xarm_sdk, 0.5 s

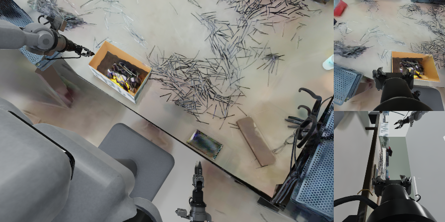R 245 -312 110, 87 50 0, 0 0 100, 87. L 400 426 192, 39 -1 -92, 8 -100 4, 88. Camera 171 -185 1155, 19 12 -97, 54 -84 0
right.set_servo_cartesian([245.3, -312.3, 109.7, 90.1, 0.2, 119.9])
right.set_gripper_position(843)
left.set_servo_cartesian([399.8, 426.3, 191.9, 177.2, -22.9, 5.9])
left.set_gripper_position(847)

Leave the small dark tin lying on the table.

finish()
